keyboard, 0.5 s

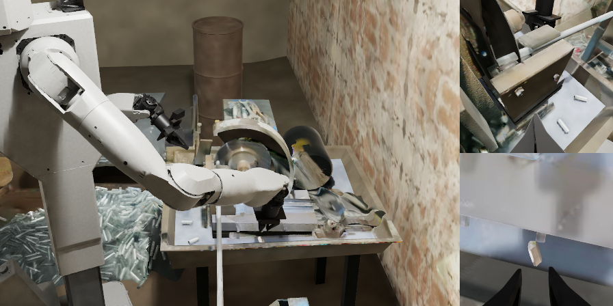R 118 1210 1578, -17 96 24, 96 11 24, 25. L -159 1011 1798, 69 52 -50, -58 -1 -82, 0. Camera 1260, 0 50 87, 100 0 0

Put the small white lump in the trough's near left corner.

R> w3
